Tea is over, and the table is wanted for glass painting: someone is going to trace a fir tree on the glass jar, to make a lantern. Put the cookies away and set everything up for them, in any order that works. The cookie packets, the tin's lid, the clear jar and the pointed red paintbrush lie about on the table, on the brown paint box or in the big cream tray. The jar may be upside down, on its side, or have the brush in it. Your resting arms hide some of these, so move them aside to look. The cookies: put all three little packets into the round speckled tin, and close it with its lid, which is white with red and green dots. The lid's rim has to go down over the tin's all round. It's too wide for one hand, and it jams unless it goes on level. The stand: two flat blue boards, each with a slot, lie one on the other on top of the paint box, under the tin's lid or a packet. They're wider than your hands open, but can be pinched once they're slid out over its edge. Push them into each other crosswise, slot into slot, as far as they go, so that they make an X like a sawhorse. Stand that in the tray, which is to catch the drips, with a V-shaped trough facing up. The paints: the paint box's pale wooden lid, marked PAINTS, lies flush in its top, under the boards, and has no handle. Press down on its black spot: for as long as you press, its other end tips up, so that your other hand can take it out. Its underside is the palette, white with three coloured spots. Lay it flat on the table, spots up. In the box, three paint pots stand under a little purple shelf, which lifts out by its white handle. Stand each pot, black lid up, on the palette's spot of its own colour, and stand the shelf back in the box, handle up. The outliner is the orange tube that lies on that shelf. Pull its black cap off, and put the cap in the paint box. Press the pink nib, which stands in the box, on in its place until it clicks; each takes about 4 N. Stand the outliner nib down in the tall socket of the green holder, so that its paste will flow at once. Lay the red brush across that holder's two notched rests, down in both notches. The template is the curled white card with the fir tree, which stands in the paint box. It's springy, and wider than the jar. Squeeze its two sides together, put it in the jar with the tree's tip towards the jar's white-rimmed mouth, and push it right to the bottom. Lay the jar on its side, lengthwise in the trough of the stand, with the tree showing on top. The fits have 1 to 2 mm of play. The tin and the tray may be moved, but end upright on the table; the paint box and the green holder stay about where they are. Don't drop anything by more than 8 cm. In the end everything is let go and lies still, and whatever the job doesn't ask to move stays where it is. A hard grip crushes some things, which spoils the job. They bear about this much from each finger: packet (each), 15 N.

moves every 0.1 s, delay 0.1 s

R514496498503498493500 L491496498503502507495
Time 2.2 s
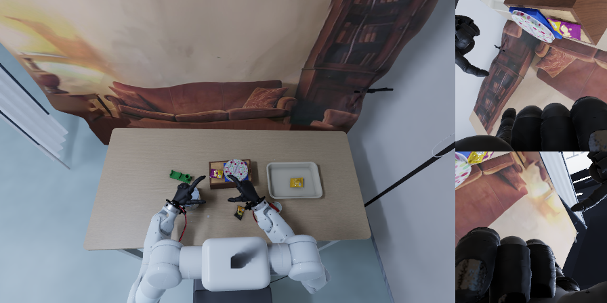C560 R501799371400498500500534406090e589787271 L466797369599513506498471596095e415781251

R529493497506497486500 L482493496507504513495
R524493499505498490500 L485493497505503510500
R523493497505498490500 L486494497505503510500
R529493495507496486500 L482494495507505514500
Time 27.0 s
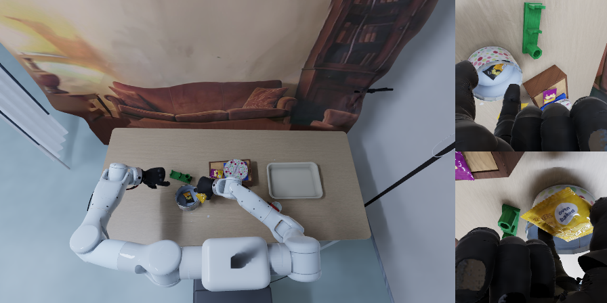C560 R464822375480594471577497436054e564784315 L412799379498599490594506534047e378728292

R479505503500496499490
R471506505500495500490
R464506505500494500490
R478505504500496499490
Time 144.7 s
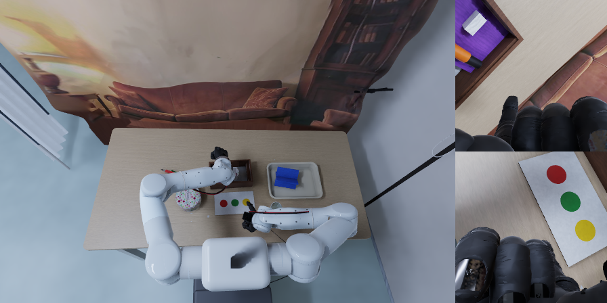C560 R519821347454538580493408539084e616748316 L489808413500600501493499600075e427733343

R525495503508491497500 L526523493
R523496502508491497500 L525523494
R521495502509490497500 L525524494
R519496502508491497500 L525523494e524525495
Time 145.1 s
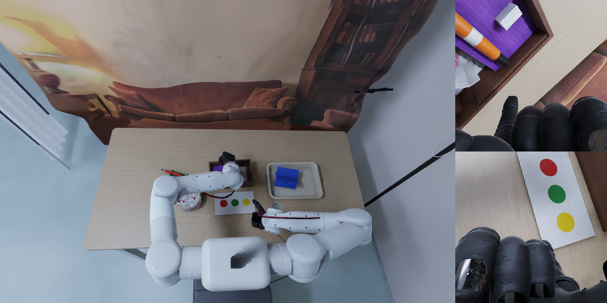C560 R528819348444530577485404526084e623741308 L499817411500600500493500600075e436740344

R519497502509490496500 L514513496e513520495
R519497503512487494500 L505506497
R517498502512487493500
R514499501512487493500
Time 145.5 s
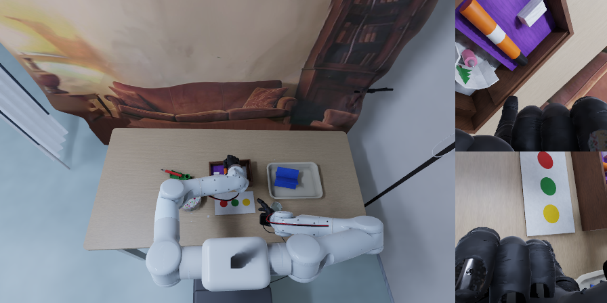C560 R536817350433522571475403506084e628735300 L502820411500600500492500600075e440746343

R510500501512487492495
R508502500511488491495 Le499508497
R507503500511488491500 Le499509496
R507504500511488491500 L499502498
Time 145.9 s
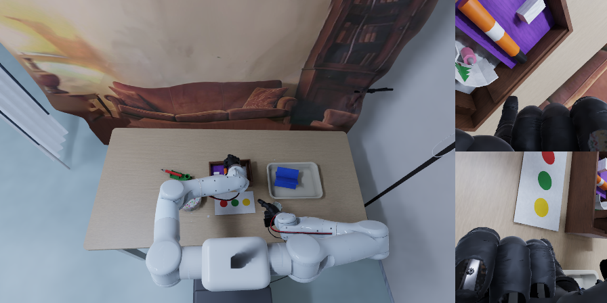C560 R538816350422518561465408482081e629733296 L503820410501600500493500600075e440747343

R508505500512489490500
R509505499512489489500
R512506499511490489500
R515506501512490489500
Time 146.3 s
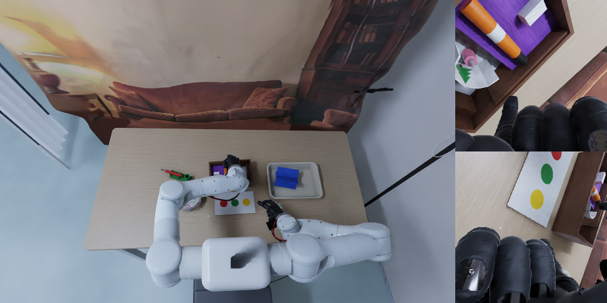C560 R541817351416518551458419459081e630733294 L503820410500600501493499600075e440748342

R518507500512490489500 Le499510496
R521508500511491489500 Le499511495
R524509501512491489500 L501502498
R525508501513491489500
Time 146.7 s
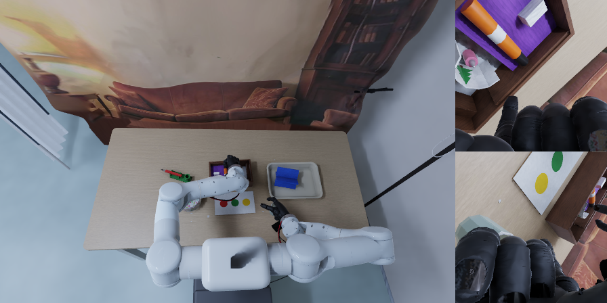C560 R549819352412522542455436438081e631731291 L503821410501600500493500600075e439750341

R528510500512492488500
R529511500512491488500
R531513501513491489500
R532515500512491489500 Le500509496
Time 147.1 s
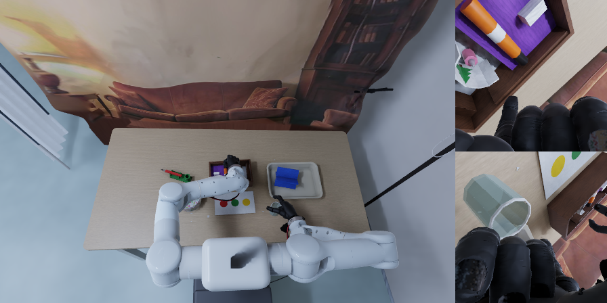C560 R559822353410528534457458421081e631730288 L503820410500600501493500600075e439750341

R532517499512491489500 Le500509496
R531517499513491489500
R519512499507495493500 L498500501
R515512498505495494500 L498499502
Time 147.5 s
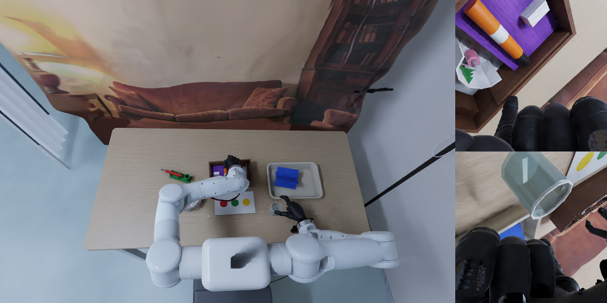C560 R570827353411534529462476411081e631731288 L503821410501600500493500600075e439752340

R515511499508493493500
R518513499508494493500
R510508499504496496500 Le500508496
R508508499503497496500 Le500508496
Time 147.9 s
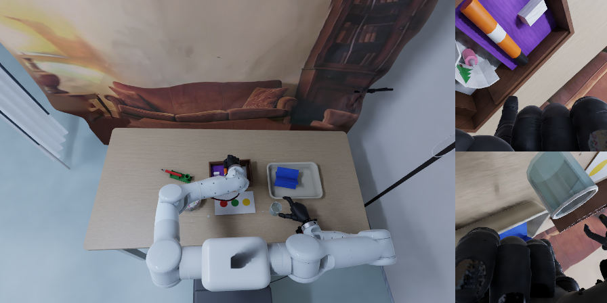C560 R575830353411538526468488406081e630733290 L503820411500600501493499600075e439753340

R508507499504496496500
R508507498503497497500
R507506499503497497500
R506506499503497497500
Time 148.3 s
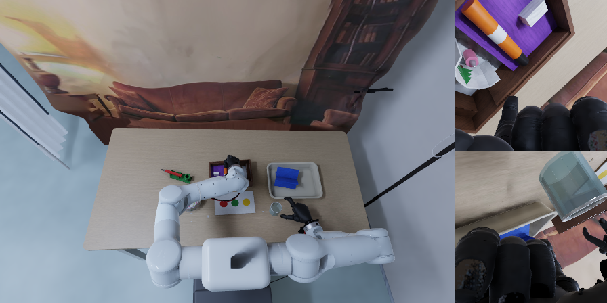C560 R577832353412540524472495404081e630734292 L503820410500600501493500600075e439754339

R507506499503497497500
R506506499503497497500
R504505499502498498500
R502503499 Le501506497
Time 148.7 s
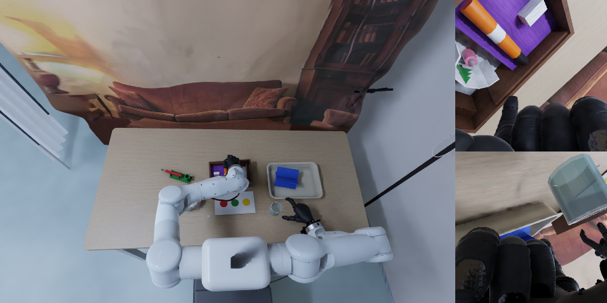C560 R580834353412542522475499403081e629736293 L503820410500600500493500600075e439754339

Le501506497
hold
hold
hold
